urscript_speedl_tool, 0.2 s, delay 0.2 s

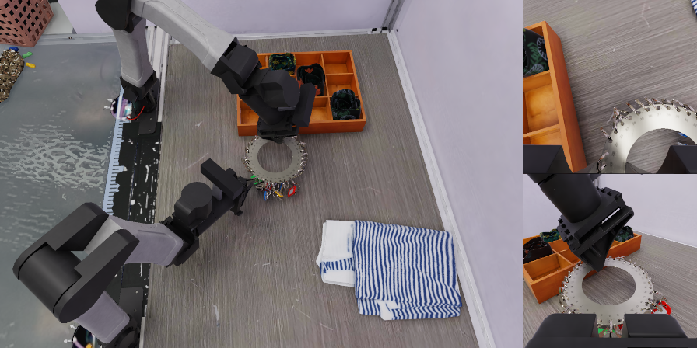R -28 771 365, 65 21 73, 74 1 -67, 2. L 42 755 493, 54 84 -3, -23 12 -96, 28. Camera 832, 0 89 45, 100 0 0

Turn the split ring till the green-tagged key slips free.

speedl(in_tool([-0.004, 0.001, 0.000, 0.02, -0.04, 0.01]), a=5) # right
rq_move(255) # right
speedl(in_tool([0.001, 0.001, -0.001, 0.00, 0.00, 0.00]), a=5) # left
rq_move(255) # left
